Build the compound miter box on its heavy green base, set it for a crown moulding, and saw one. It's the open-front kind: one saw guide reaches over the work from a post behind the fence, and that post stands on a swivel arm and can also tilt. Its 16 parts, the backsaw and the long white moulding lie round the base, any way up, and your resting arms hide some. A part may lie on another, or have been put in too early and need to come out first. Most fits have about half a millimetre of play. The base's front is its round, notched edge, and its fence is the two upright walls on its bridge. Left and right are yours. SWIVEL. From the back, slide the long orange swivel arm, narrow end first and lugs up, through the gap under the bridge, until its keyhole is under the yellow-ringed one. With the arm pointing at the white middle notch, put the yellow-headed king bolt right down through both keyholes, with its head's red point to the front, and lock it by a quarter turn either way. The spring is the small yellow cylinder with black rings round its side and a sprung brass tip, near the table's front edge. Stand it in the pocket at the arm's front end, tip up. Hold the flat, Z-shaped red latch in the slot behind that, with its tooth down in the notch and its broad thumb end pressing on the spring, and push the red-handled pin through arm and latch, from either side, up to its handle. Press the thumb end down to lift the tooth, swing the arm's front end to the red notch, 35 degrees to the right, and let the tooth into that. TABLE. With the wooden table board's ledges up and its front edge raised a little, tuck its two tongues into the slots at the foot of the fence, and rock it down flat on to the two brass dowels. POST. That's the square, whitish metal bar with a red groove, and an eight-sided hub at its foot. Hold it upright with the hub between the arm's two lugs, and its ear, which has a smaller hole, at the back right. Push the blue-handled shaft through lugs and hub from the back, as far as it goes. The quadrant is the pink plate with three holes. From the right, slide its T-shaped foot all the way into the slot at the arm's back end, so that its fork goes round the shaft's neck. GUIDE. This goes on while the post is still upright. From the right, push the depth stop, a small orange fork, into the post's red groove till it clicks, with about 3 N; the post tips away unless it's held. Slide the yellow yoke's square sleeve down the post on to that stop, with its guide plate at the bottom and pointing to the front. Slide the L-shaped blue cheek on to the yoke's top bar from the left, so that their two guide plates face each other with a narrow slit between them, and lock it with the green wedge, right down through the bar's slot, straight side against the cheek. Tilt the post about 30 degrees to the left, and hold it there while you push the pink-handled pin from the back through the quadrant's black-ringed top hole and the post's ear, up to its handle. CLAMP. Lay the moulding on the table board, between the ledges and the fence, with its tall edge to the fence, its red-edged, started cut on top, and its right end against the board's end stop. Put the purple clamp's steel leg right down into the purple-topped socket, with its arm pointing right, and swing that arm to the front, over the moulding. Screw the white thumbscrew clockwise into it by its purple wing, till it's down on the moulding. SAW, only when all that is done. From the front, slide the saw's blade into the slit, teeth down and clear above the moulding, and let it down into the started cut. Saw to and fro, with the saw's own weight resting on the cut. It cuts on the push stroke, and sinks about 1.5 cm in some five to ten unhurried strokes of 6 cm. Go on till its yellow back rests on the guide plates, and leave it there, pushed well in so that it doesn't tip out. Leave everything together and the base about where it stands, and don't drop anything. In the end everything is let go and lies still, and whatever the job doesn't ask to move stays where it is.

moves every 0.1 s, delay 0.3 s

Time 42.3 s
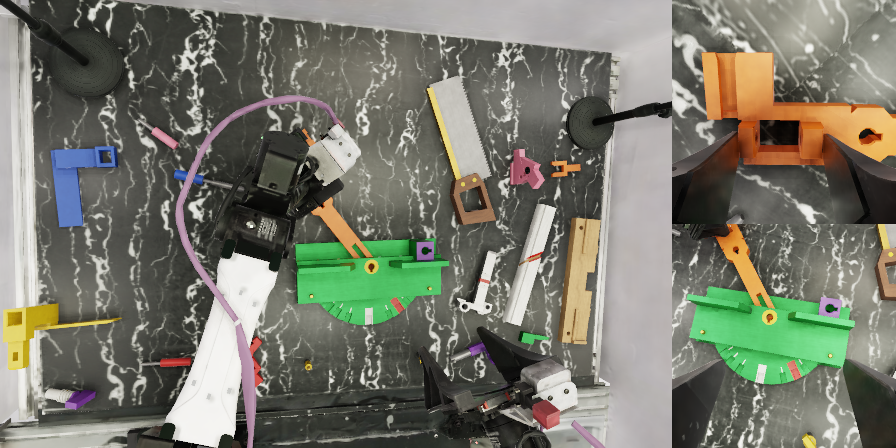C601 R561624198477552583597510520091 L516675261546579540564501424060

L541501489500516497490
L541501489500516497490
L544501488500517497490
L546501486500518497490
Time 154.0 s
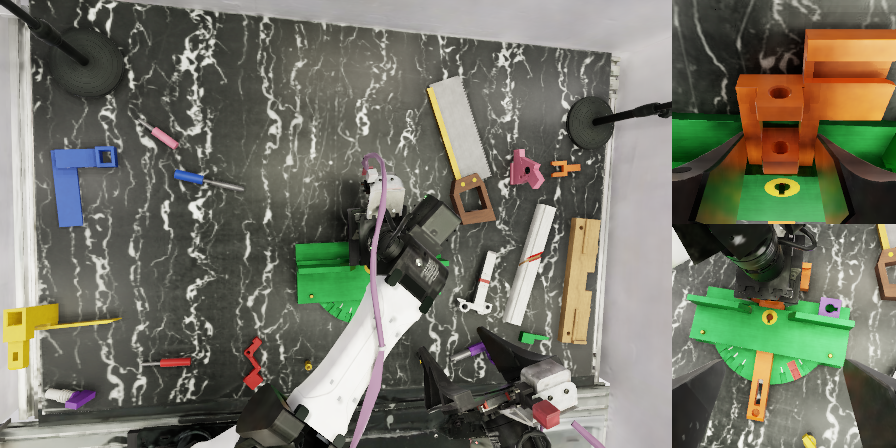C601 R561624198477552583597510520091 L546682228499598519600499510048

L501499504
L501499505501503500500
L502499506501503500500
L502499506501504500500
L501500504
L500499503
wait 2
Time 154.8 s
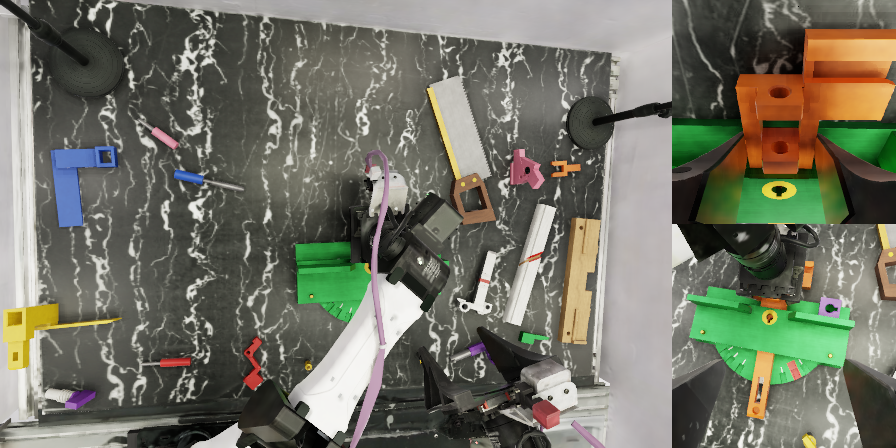C601 R561624198477552583597510520091 L547682229500598520600498507048

hold
L499500502
L499500502
L499500503500501500500
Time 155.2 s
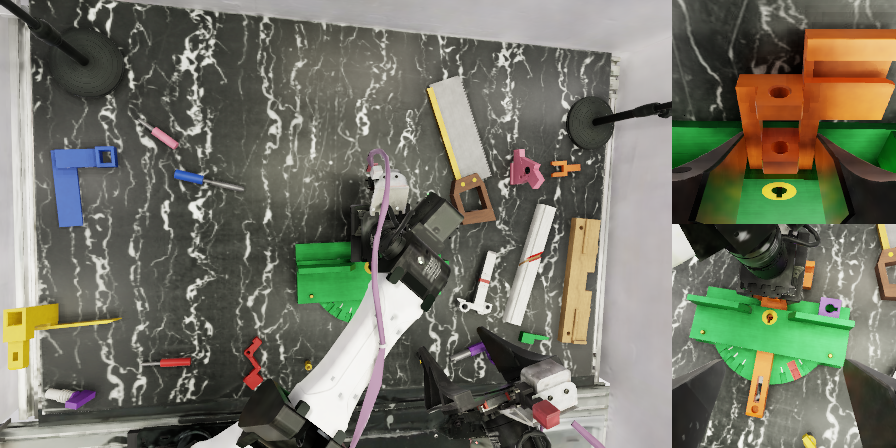C601 R561624198477552583597510520091 L547681230500598520600499506048

L499500504
L499500503
L498500502
L498500500
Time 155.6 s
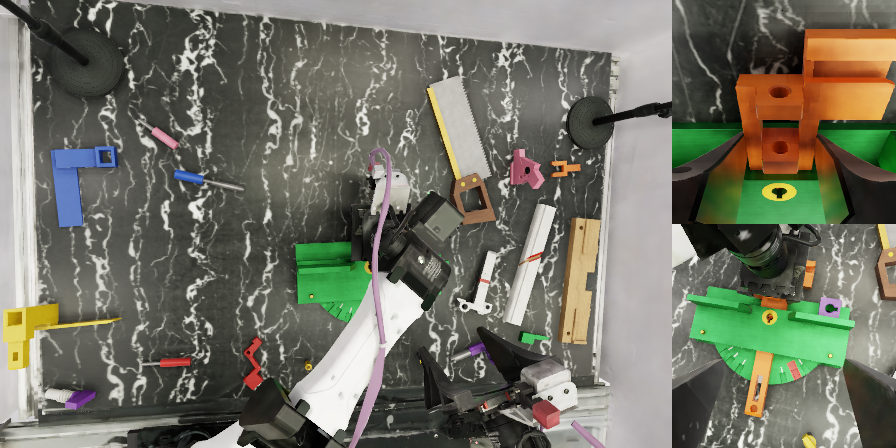C601 R561624198477552583597510520091 L547681230500598520600499505048

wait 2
L499500500500500500490
L500500500
L500500500500500500524
L501500500500500500524
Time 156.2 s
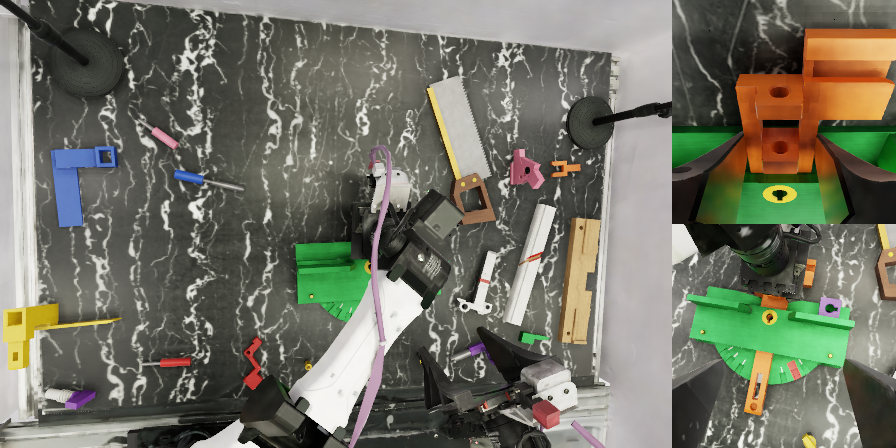C601 R561624198477552583597510520091 L547681231500598520600499505048

L501500500500500500521
hold
hold
hold
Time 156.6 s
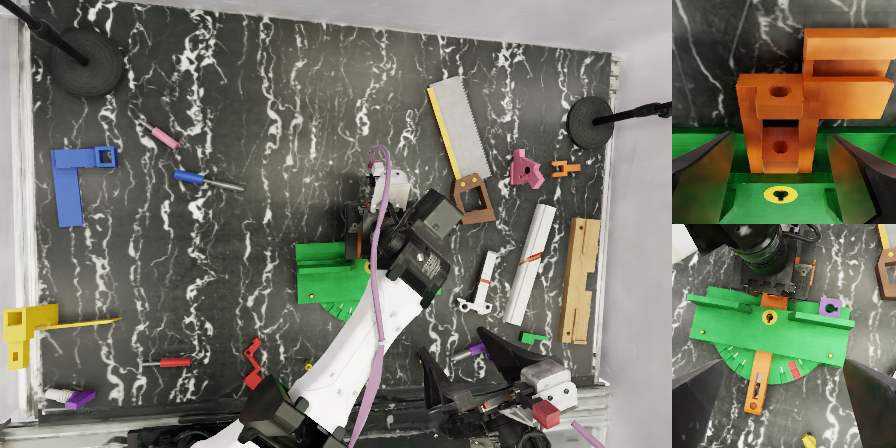C601 R561624198477552583597510520091 L547681231500598520600499505071

hold
L500493497
L499484495
L499477493
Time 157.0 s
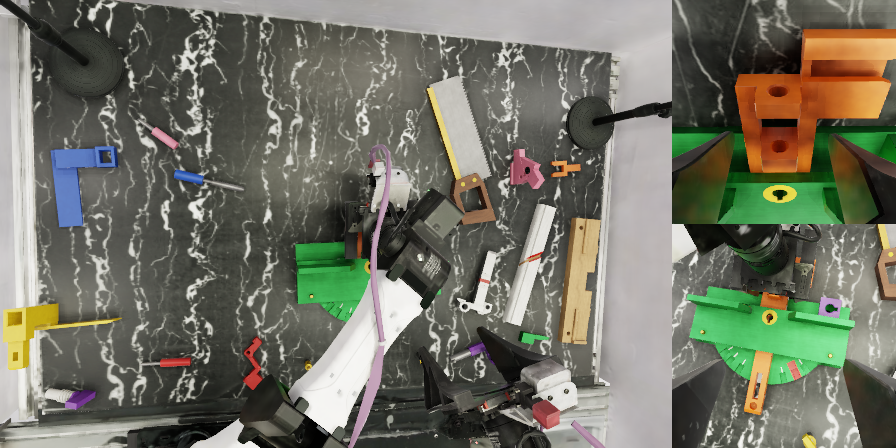C601 R561624198477552583597510520091 L547681231501598521600498505071

L500473492
L499480492
L499487493
L498495494
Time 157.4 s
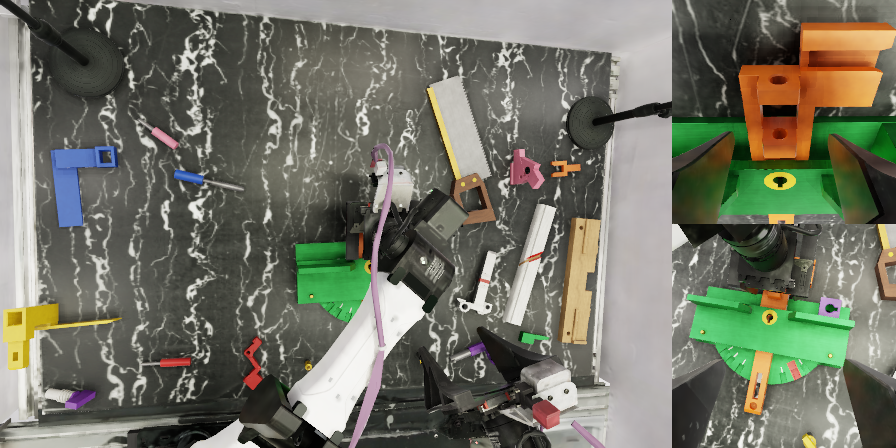C601 R561624198477552583597510520091 L547676231501598521600498505071

L499496495
L500496497
L501496498
L501496498
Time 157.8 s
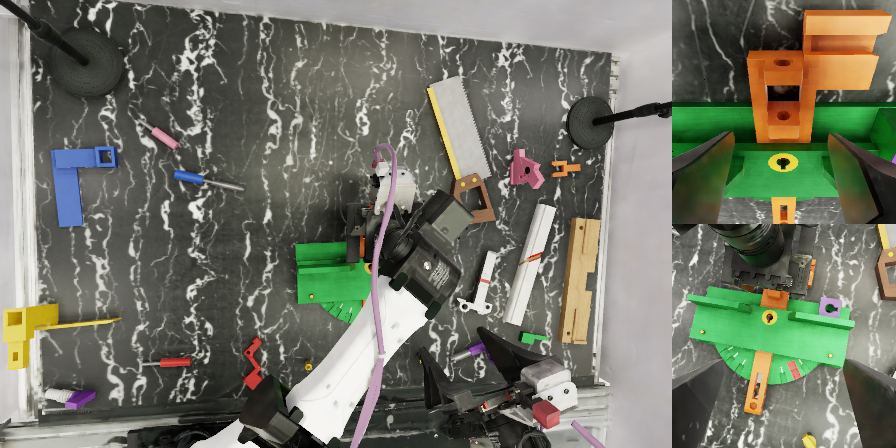C601 R561624198477552583597510520091 L546674230500598520600499505071

L502497499
L502497499
L502497499
L502497499
L502497499
L501497500
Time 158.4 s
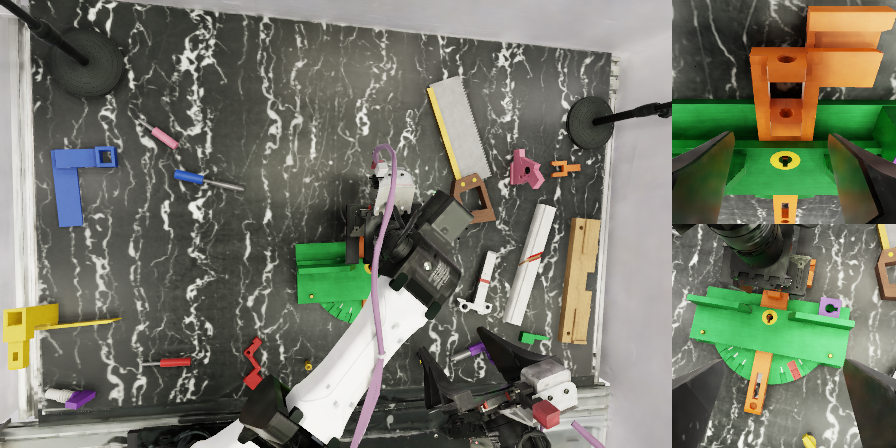C601 R561624198477552583597510520091 L546674230500598520600499505071

L501497500
L500497501
L500497501
L500497501
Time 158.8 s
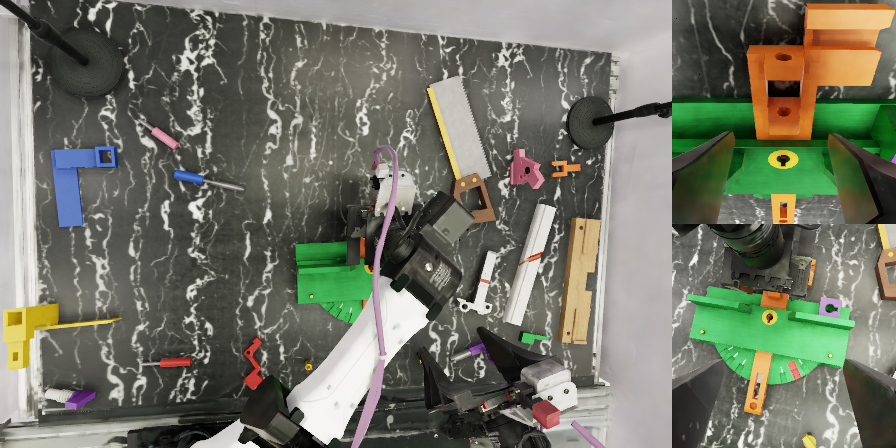C601 R561624198477552583597510520091 L546674229500598520600499505071

L500497501
L500497501
L500497501
L500498500
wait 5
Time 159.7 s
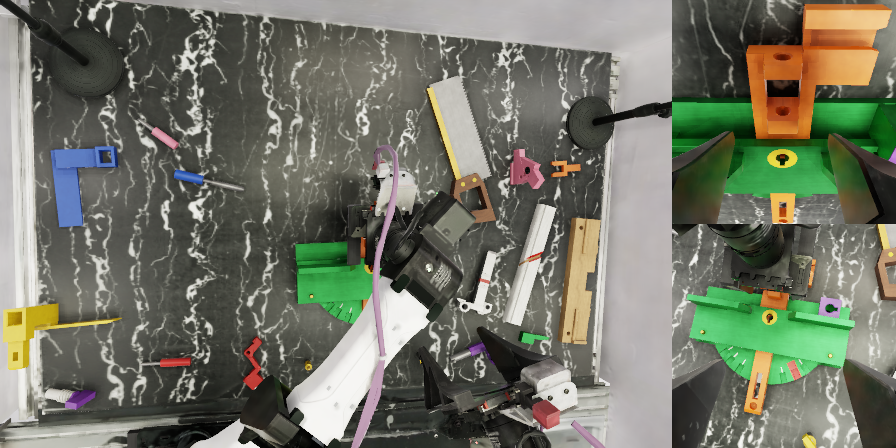C601 R561624198477552583597510520091 L546673230500598520600499505071

L499502500
L499503500
L499503499
R499485499499498497500 L499503499
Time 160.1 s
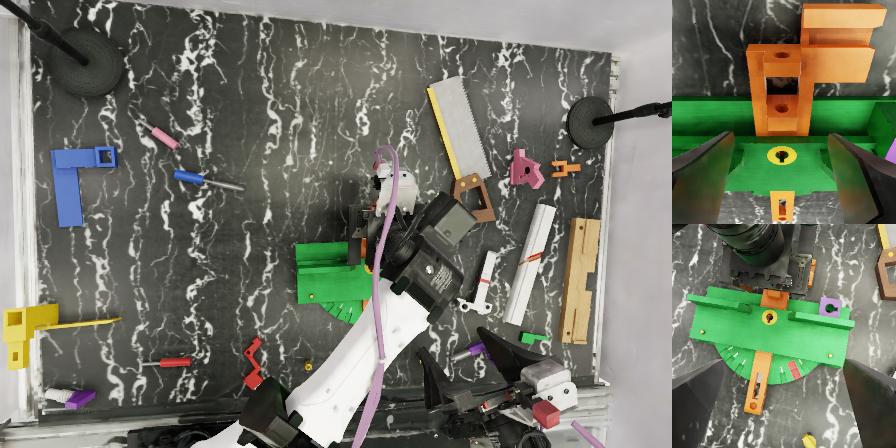C601 R561624198477552583597510520091 L546672230501598521600498505071

R499469498498496493500 L499503500
R501451490494491489460
R505443482491486486460
R515461467487481484460
R523483456485477481482
R526517451483475480487
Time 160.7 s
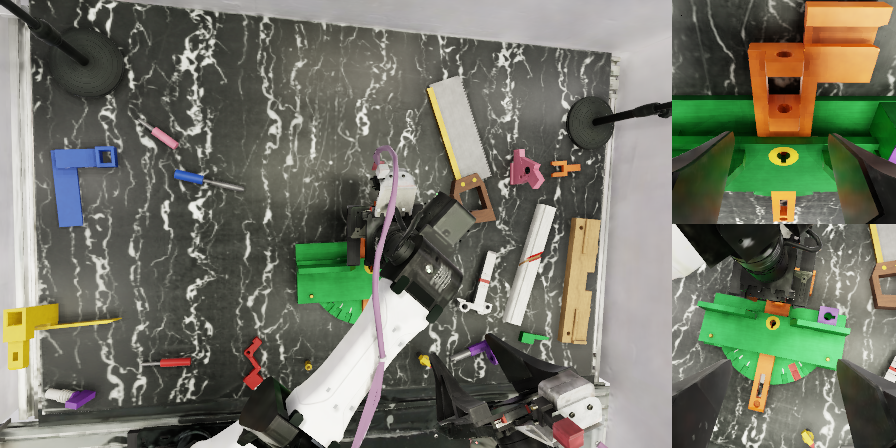C601 R559608199475552582597508524053 L546673229500598520600499505071

R524535451483474481500
R518531462487479487500
R514536469488482489500
R510539475488485490500
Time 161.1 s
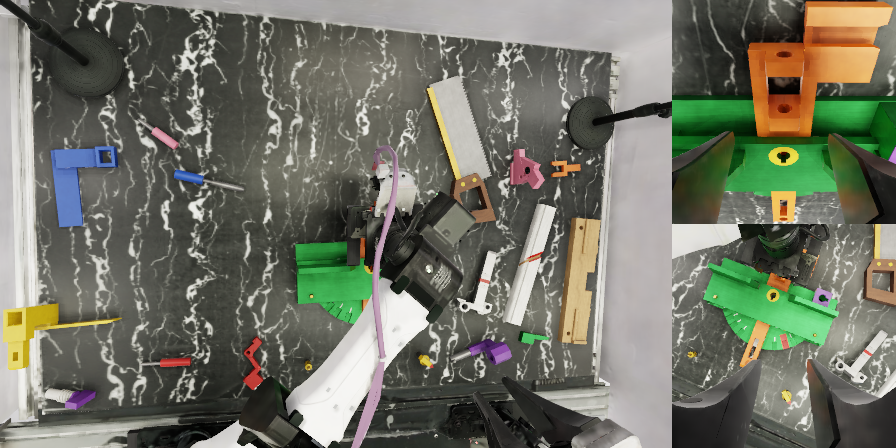C601 R563604188468564569590499543036 L546673229500598520600499505071

R508546477487485489500
R507549478486486488500
R507548479486487489500
R507544481487489490500
